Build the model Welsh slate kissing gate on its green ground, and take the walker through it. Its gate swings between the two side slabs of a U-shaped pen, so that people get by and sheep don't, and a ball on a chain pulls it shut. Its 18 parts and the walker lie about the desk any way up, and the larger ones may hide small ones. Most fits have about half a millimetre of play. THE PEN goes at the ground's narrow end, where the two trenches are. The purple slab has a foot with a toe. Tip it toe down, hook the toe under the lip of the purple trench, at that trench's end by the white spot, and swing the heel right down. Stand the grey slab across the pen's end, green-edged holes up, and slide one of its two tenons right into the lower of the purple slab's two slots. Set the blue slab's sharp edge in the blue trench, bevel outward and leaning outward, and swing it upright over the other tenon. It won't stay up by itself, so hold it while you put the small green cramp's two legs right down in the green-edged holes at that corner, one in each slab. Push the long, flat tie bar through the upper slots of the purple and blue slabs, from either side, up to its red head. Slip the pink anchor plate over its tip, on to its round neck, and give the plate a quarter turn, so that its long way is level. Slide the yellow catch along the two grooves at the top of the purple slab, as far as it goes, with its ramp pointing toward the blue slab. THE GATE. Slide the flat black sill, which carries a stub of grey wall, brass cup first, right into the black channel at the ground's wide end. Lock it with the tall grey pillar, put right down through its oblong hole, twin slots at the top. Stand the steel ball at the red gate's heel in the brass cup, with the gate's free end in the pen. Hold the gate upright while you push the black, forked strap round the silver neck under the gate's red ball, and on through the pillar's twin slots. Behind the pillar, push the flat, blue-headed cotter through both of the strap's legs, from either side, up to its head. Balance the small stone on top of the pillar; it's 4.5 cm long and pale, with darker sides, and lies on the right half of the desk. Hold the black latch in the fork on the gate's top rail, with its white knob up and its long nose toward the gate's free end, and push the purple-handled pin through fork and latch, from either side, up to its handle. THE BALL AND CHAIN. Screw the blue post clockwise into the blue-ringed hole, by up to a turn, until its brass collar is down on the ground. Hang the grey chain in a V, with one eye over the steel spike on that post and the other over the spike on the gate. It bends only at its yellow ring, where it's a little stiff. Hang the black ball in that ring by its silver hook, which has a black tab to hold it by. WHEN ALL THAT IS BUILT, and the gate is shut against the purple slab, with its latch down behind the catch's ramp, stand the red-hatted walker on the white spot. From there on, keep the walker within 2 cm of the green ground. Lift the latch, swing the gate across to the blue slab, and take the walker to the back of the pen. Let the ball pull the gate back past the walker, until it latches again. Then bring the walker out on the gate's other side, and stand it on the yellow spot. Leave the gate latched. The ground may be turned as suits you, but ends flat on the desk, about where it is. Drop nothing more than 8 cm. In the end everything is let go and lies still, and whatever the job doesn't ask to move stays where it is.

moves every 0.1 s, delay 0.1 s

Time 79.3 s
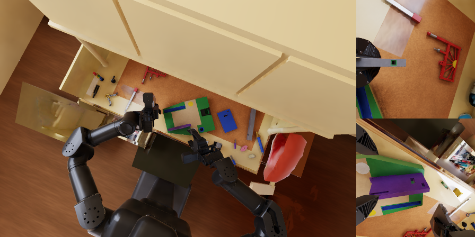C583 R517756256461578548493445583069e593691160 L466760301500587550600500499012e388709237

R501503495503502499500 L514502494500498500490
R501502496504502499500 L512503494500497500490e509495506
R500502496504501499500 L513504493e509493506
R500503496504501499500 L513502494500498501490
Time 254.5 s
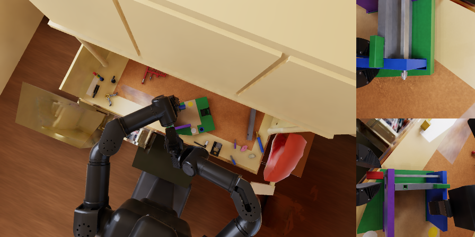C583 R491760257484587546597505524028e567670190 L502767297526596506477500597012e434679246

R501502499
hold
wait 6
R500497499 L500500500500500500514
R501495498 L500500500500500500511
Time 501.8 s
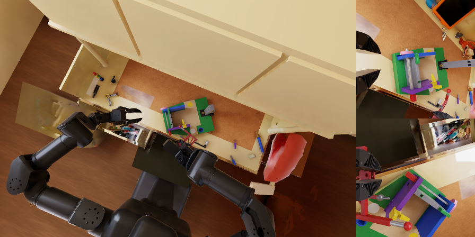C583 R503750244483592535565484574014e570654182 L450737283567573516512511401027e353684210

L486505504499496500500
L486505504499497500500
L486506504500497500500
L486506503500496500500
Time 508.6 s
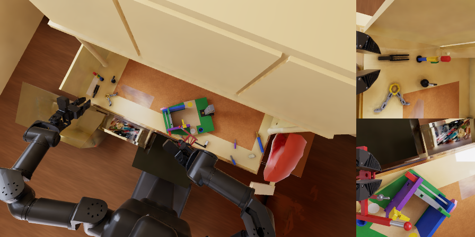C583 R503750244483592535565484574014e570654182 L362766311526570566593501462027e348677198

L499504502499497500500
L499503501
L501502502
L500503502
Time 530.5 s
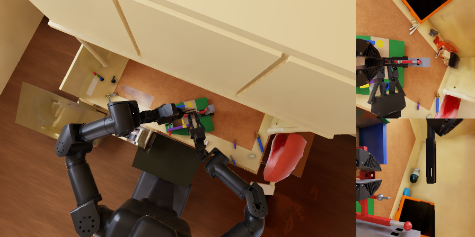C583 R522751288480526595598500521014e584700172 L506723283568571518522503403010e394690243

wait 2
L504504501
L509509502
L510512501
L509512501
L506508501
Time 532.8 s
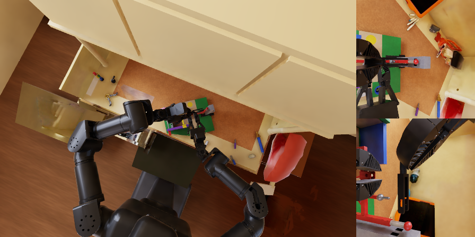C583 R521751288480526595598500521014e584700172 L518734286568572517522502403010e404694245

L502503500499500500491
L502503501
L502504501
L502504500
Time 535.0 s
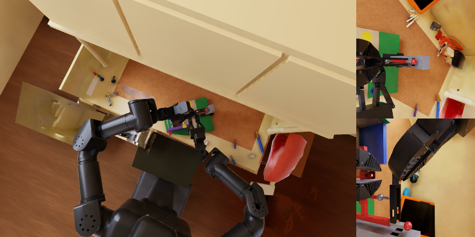C583 R521751288480526594598500521014e584700172 L522737286568572515522499403010e408696246

L502498501
L502499500
L503499501
L504499501
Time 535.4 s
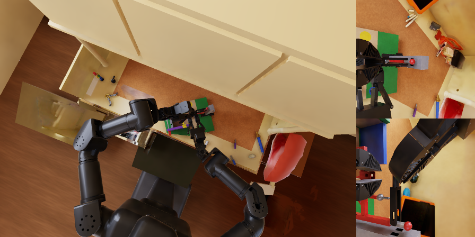C583 R521751288480526594598500521014e584700172 L523737287568572515522499403010e409695246

L504498500
L502498500
hold
hold
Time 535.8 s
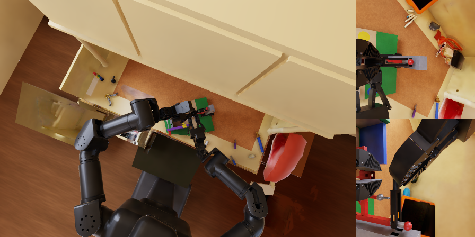C583 R521751288480526594598500521014e584700172 L524737287568572515522499403010e410695246

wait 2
L502499500
L503499500
L504499500
L503499500
L502500500
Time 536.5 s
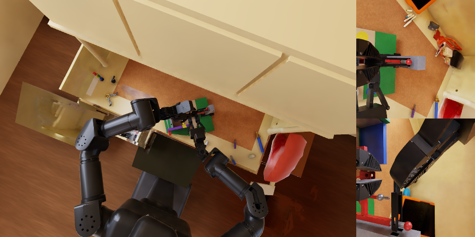C583 R521751288480526594598500521014e584700172 L525737287568572515522499403010e411695247

L503500500
L504500500
L503499500
L502499500
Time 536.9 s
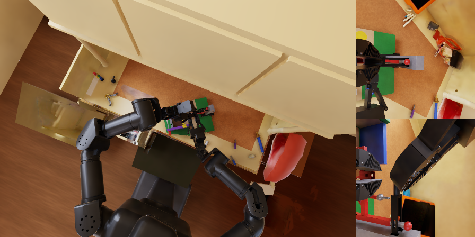C583 R521751288480526594598500521014e584700172 L526737287568572515522499403010e412695247

L503499500
L504499500
L503500499
L501500499
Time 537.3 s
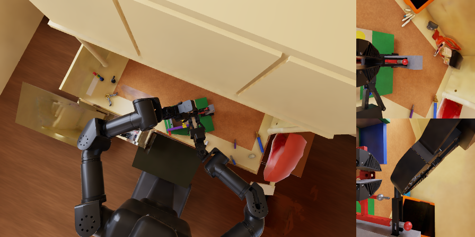C583 R521751288480526594598500521014e584700172 L527737288568572515522499403010e413695247

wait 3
L503500500501501500491
L506500501
L507500501
L507500501
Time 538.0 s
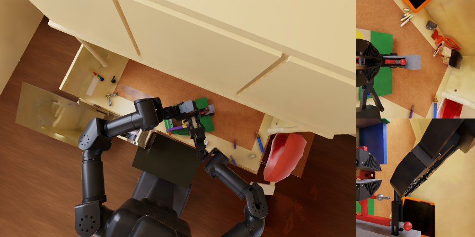C583 R521751288480526594598500521014e584700172 L528737288568572515522500402010e414695247

L504500501
L504499501
L504500501
L504500501
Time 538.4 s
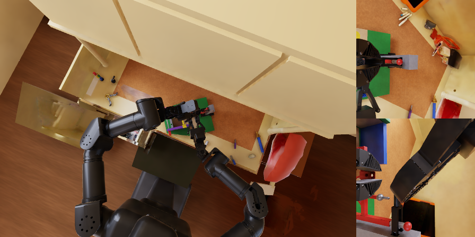C583 R521751288480526594598500521014e584700172 L530737288568572515522500402010e416694247

L504500501501500501491
L504499501
L504500501
L503500501
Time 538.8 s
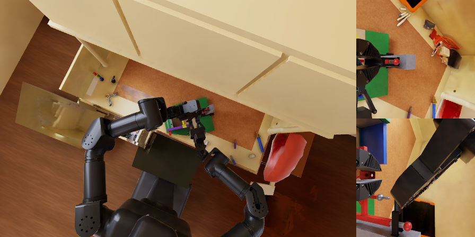C583 R521751288480526594598500521014e584700172 L532737289567572516522501402010e418694247

L503500501
L503500501
L503500501
L503500501
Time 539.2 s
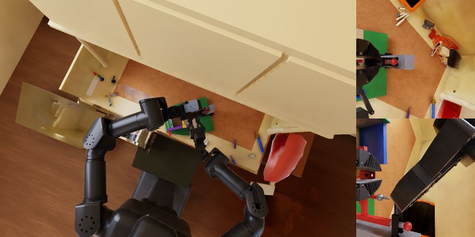C583 R521751288480526594598500521014e584700172 L533737289567572516522501402010e419694247

L502500500
L503500500
L503500501
L503500501
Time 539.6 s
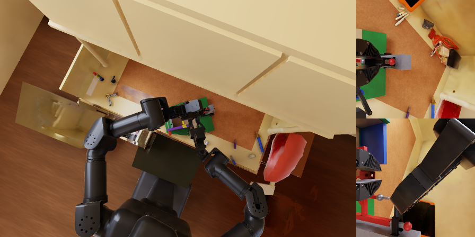C583 R521751288480526594598500521014e584700172 L534737289567572516522501402010e420694247

L503500501
L503500501
hold
hold
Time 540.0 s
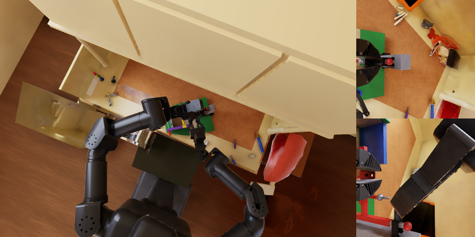C583 R522752288480526594598500521014e584700172 L535737289567572516522501402010e421693247

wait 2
L501500500501500501491
hold
L501500500500500502491
L502500500
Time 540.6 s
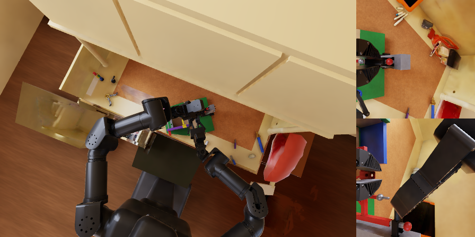C583 R522751288480526595598500520014e584700172 L535737289567573516522502402010e422693247

L502500500501500502491
L502500500
hold
hold
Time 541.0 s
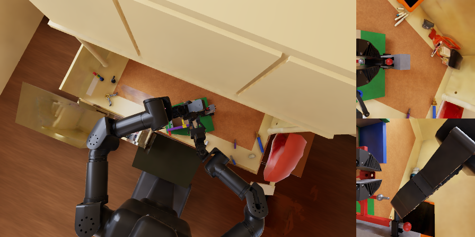C583 R522751289480526595598500520014e584700172 L535737289565574516522502402010e424692247

hold
hold
hold
hold
R499501499
R499501499
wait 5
R499501499500500500514
R499501499500500500510
R499501499500500501508
hold
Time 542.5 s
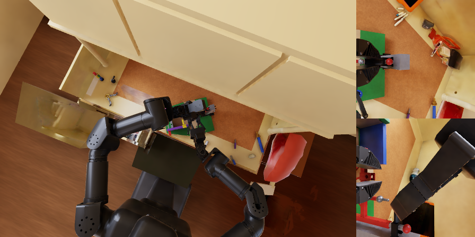C583 R521751288480526595598500521022e584700172 L536737289565574516521503402010e424692247

hold
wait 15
R503499495
R504498489
R504497489
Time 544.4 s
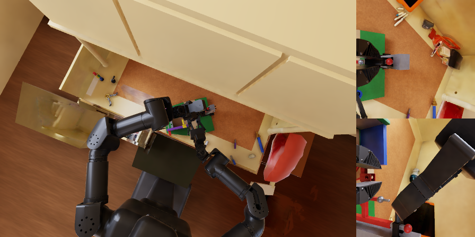C583 R522751287480526595598501521022e584700171 L536737289565574516521503402010e424692247

R504496489
R504495488
R503493487
R501492487
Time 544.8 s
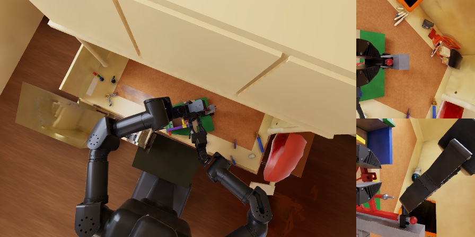C583 R524751282481527594598501520023e587699167 L536737289565574516521503402010e424692247

R500490487
R498490490
R500491491501498500505
R506491491499499499505
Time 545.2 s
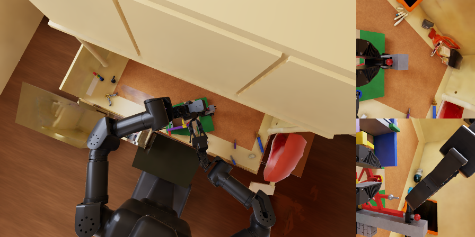C583 R524751276479528594598501521024e590698163 L536737289565574516521503402010e424692247

R510491491498500499500
R508489491498500499500
R509491490498500499500
R508490491499500499500
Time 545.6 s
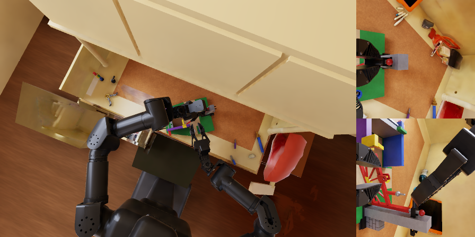C583 R527751271479533592598500522028e593695159 L536737289565574516521503402010e424692247

R510492493498500499500
R511493494497500499500
R512493494498500499500
R512494493498499499500
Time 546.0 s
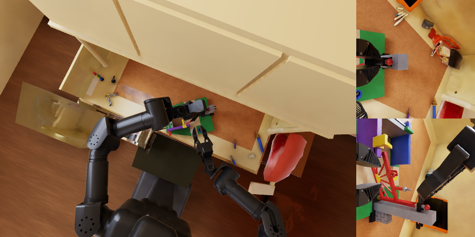C583 R530751266479539589597500523028e595691154 L536737289565574516521503402010e424692247

R512495493497500499500
R512493494497500499500
R511493494498500499500
R510492498499500499500
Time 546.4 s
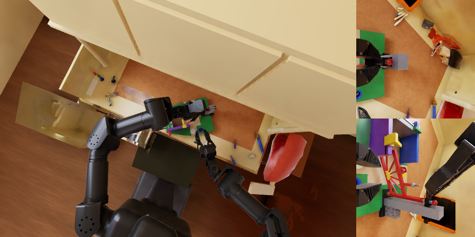C583 R534753261478546586597500524028e597688149 L536737289565574516521503402010e424692247

R509494497499500499500
R511493496499500499500
R513495494499500499500
R513494495499500499500
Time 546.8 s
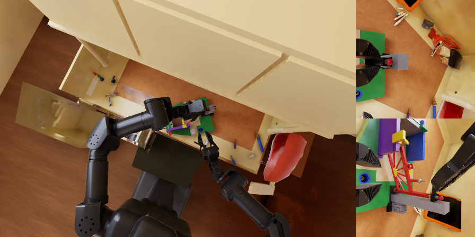C583 R538754258478550584597500525028e598687145 L536737289565574516521503402010e424692247

R512495494499500499500
R512493495499501499500
R512494495499501499500
R511494496499500499500
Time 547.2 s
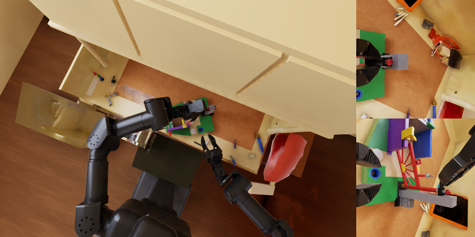C583 R542755254479555581597500526028e599685140 L536737289565574516521503402010e424692247

R512495495
R512494495500500499500
R513495494499500499500
R512493496499500499500
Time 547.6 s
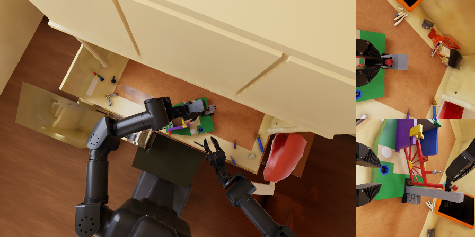C583 R546756250479558579596500526028e600684136 L536737289565574516521503402010e424692247

R513494495499500499500
R512494495499500499500
R513495495499501499500
R511494496500500499500
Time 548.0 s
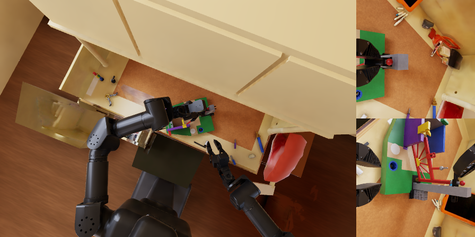C583 R550757246479562575596500527028e600683131 L536737289565574516521503402010e424692247

R512494496500500499500
R513494495500500499500
R513494495500500499500
R512495495499500499500
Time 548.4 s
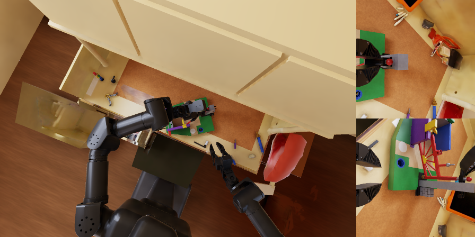C583 R554758241479565573596500528028e600683127 L536737289565574516521503402010e424692247

R512495496499500498500
R513494496
R513494496500501499500
R512495495499501499500
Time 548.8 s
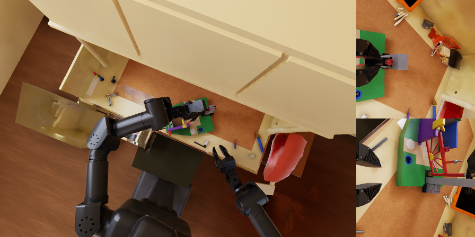C583 R559759237480568570596500528028e600683122 L536737289565574516521503402010e424692247

R512493496500500499500
R513493496500500499500
R513494496500500498500
R513494497500500498500
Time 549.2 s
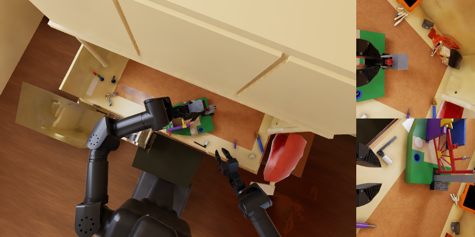C583 R563760233480571567596500529028e599683118 L536737289565574516521503402010e424692247

R513494496500500499500
R514493496500500499500
R515494496500501498500
R514493498500501498500
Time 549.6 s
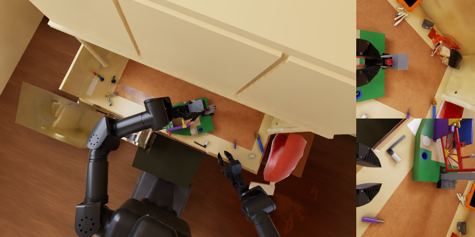C583 R566761229480574564595500530028e599683115 L536737289565574516521503402010e424692247

R513494497500500498500
R515494497500500498500
R515494496499500499500
R515494497499501498500
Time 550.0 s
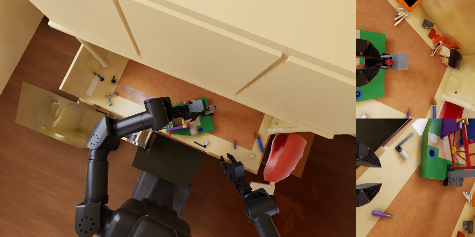C583 R570762224480577560595501531028e598684112 L536737289565574516521503402010e424692247

R516494497500501498500
R515494496500500498500
R515494496499500498500
R514494497
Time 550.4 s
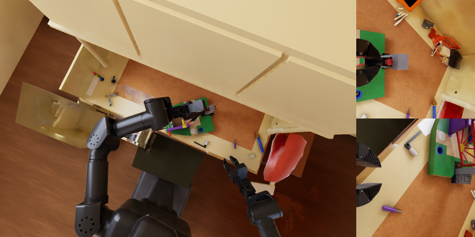C583 R574763220481580557595501531028e598684109 L536737289565574516521503402010e424692247

R515494497500501498500
R515495496498501498500
R515494497499500498500
R515495497499500498500
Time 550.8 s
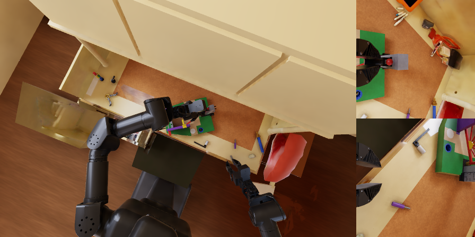C583 R578763216482583553595501532028e597684108 L536737289565574516521503402010e424692247

R515496496498500498500
R515494497499500497500
R515494497499501497500
R513495497499500498500
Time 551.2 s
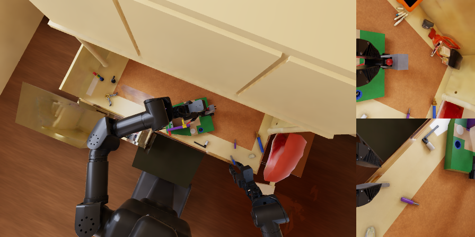C583 R583764212483586548595501532028e597684107 L536737289565574516521503402010e424692247

R510494501
R510495501500501498500
R510497500499500498500
R510497501498500498500
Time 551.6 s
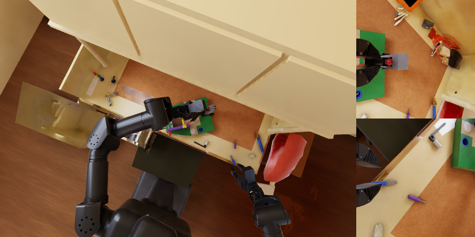C583 R585765209484588544594501533028e597684106 L536737289565574516521503402010e424692247

R510497501498500498500
R508496503499500498500
R508496503500500498500
R508495503500500498500
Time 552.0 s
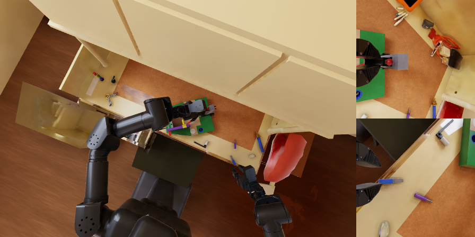C583 R588766207485591539594501533028e597684108 L536737289565574516521503402010e424692247

R508495503500500498500
R507495504500499498500
R507495504
R506495505
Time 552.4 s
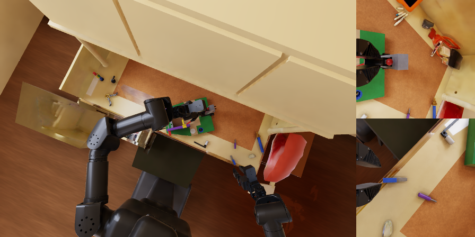C583 R589767206486592536594501534028e598683109 L536737289565574516521503402010e424692247

R505496506501501499500
R505497506
R504497506
R504498505
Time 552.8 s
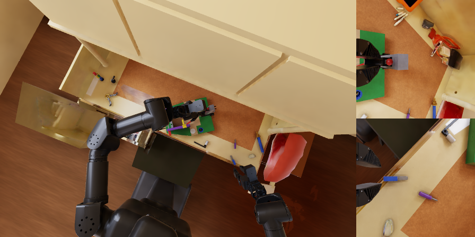C583 R590767206486593535594501534028e598683110 L536737289565574516521503402010e424692247

R504499505501500499500
R504499505
R504498505
R504498505
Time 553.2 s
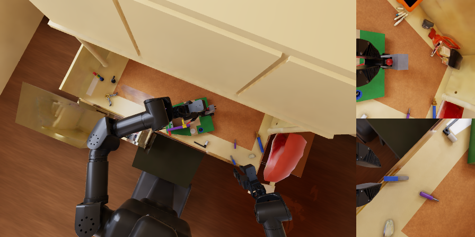C583 R590768206486593534594502534028e598683110 L536737289565574516521503402010e424692247

R504498506501500499500
R504498506
R504498505
R504499504
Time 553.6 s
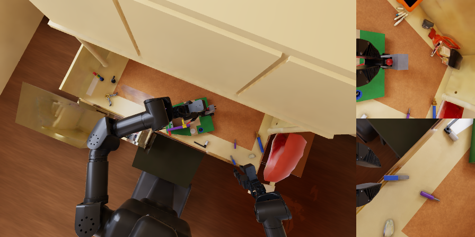C583 R590769206486593534594502534028e598683111 L536737289565574516521503402010e424692247

R503498505501500499500
R503497505
R503496506
R503496506
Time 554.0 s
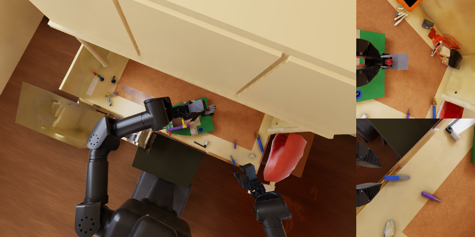C583 R590770206487593533594502534028e598683112 L536737289565574516521503402010e424692247

R503496505
R503496505
R503496505
R502497503
R501498502
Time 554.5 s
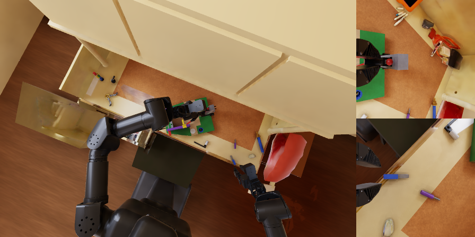C583 R591770206487593534594501534028e598683112 L536737289565574516521503402010e424692247

R501499502
R500499501
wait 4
R499504501
R499508503
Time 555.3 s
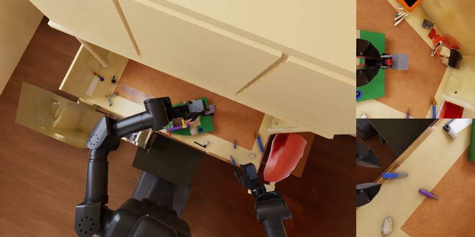C583 R591769207487593535594500534028e598683112 L536737289565574516521503402010e424692247

R498511503
R498512502
R498510501
R498508500
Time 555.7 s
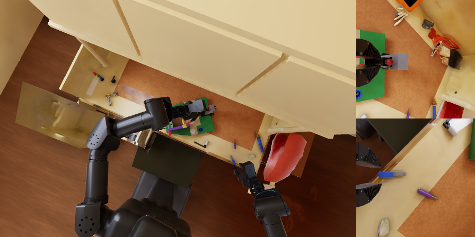C583 R591772209488593535594500534028e599683114 L536737289565574516521503402010e424692247

R498508501
R498508501
R499507500
R499507501
